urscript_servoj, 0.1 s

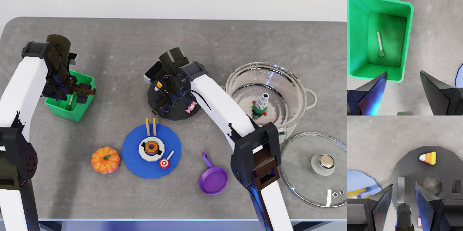R joints 31 135 124 -53 -9 -20, 474 0 79, 26 33 -91, 79 -62 0, 35. L joints -5 124 116 -73 2 8, 452 265 108, 11 -4 -99, -21 -98 2, 53. Camera -39 -15 904, 48 -2 -88, -1 -100 1
servoj([0.5345, 2.3502, 2.1662, -0.9284, -0.1549, -0.3495]) # right
rq_move(154) # right
servoj([-0.0796, 2.1563, 2.0193, -1.2749, 0.0397, 0.1420]) # left
rq_move(100) # left

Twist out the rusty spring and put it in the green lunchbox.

servoj([0.5309, 2.3073, 2.1612, -0.9604, -0.1569, -0.3619]) # right
servoj([-0.1357, 2.0845, 1.9076, -1.2023, 0.0412, 0.1581]) # left
rq_move(98) # left
